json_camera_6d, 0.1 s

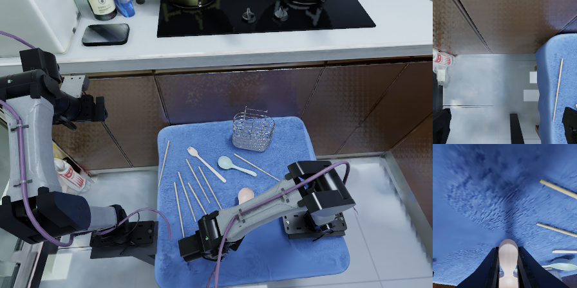R 40 253 756, 16 15 98, -84 -49 21, 14. L -367 -82 697, -3 9 100, 100 -7 3, 90. Camera 840, -1 -53 -85
{"right": {"position": [0.040, 0.253, 0.756], "rotation": [-0.515, 0.856, -0.051, -0.842, -0.494, 0.214], "gripper": 0.014}, "left": {"position": [-0.367, -0.082, 0.697], "rotation": [-0.068, -0.994, 0.085, 0.997, -0.066, 0.031], "gripper": 0.090}}

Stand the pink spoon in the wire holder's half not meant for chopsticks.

{"right": {"position": [0.063, 0.170, 0.728], "rotation": [-0.779, 0.619, -0.100, -0.627, -0.767, 0.137], "gripper": 0.000}, "left": {"position": [-0.367, -0.082, 0.697], "rotation": [-0.068, -0.994, 0.085, 0.997, -0.066, 0.031], "gripper": 0.090}}
